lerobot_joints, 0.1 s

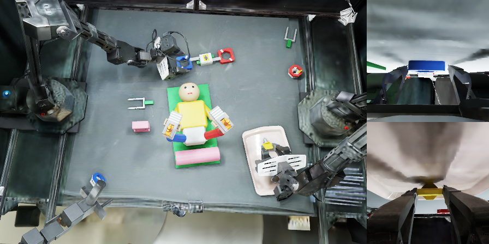R joints 54 13 40 -31 67 -28, -112 -263 21, 60 15 -78, -23 97 1, 29. L joints 29 22 42 -160 35 169, 196 34 13, 23 -84 -50, 96 27 -1, 70. Camera -292 25 909, 28 0 -96, 5 -100 1
{"right_j1.pos": 53.7, "right_j2.pos": 12.6, "right_j3.pos": 40.5, "right_j4.pos": -30.7, "right_j5.pos": 67.0, "right_j6.pos": -27.8, "right_grip.pos": 41, "left_j1.pos": 29.3, "left_j2.pos": 22.3, "left_j3.pos": 42.0, "left_j4.pos": -159.8, "left_j5.pos": 35.4, "left_j6.pos": 169.4, "left_grip.pos": 100}

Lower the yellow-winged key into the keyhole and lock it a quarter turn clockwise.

{"right_j1.pos": 53.9, "right_j2.pos": 12.2, "right_j3.pos": 40.3, "right_j4.pos": -30.7, "right_j5.pos": 67.4, "right_j6.pos": -28.1, "right_grip.pos": 0, "left_j1.pos": 27.9, "left_j2.pos": 22.4, "left_j3.pos": 43.0, "left_j4.pos": -160.0, "left_j5.pos": 36.2, "left_j6.pos": 170.9, "left_grip.pos": 100}
